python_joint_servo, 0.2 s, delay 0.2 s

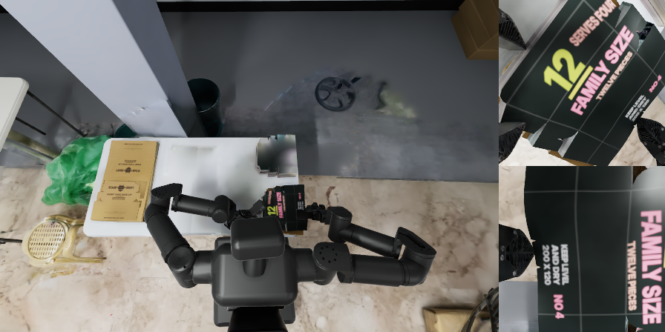R joints -66 -97 111 -150 -3 49 24, 253 -309 78, 26 9 -96, 96 -2 26, 0. L joints 113 141 69 -130 94 25 37, 193 -70 69, 8 -59 -81, -82 -49 28, 87. Camera 64 12 1314, 33 0 -94, 0 -100 0
right.servo_j([-1.155, -1.693, 1.931, -2.622, -0.052, 0.859, 0.421])
right.gripper.move(0.000)
left.servo_j([1.970, 2.459, 1.196, -2.267, 1.648, 0.440, 0.651])
left.gripper.move(0.087)

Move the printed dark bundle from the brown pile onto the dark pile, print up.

right.servo_j([-1.170, -1.720, 1.907, -2.669, -0.048, 0.828, 0.471])
left.servo_j([1.946, 2.459, 1.222, -2.306, 1.686, 0.439, 0.667])
left.gripper.move(0.083)
